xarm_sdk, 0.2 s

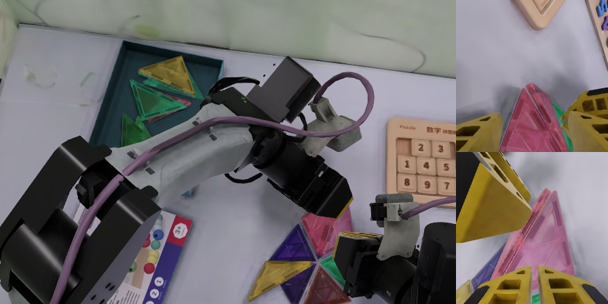R 237 -144 44, 58 49 -65, 27 -87 -42, 4. L 292 -115 53, -20 -69 -70, -54 -51 66, 50. Camera 56 -2 817, 35 4 -94, 11 -99 0
right.set_servo_cartesian([236.7, -144.0, 44.0, -147.3, -39.1, -5.0])
right.set_gripper_position(37)
left.set_servo_cartesian([291.9, -114.6, 53.0, 136.4, -15.7, -32.1])
left.set_gripper_position(448)

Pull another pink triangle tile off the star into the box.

right.set_servo_cartesian([236.6, -144.0, 43.8, -147.3, -39.0, -5.0])
left.set_servo_cartesian([289.3, -114.5, 42.4, 136.6, -14.2, -32.1])
left.set_gripper_position(451)
